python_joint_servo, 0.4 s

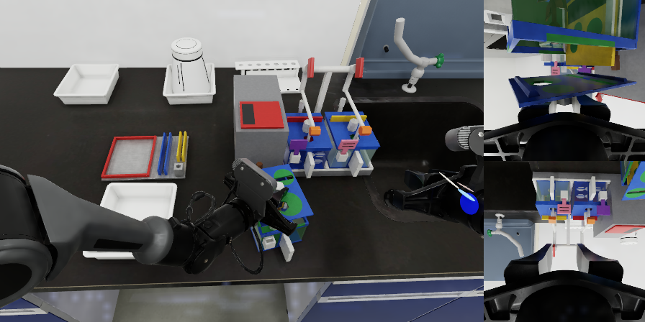R joints 4 42 -32 1 28 0, 253 -289 276, 84 4 -55, -5 100 -1, 30. L joints -53 118 -51 -11 -45 8, 330 -94 141, 68 -69 -26, 72 70 2, 20. Camera 2 -3 604, 66 -3 -75, -2 -100 3
right.servo_j([0.067, 0.725, -0.559, 0.012, 0.489, -0.005])
right.gripper.move(0.030)
left.servo_j([-0.926, 2.053, -0.898, -0.187, -0.791, 0.143])
left.gripper.move(0.020)

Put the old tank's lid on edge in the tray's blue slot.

left.servo_j([-0.801, 1.828, -0.938, -0.153, -0.346, 0.265])
left.gripper.move(0.000)
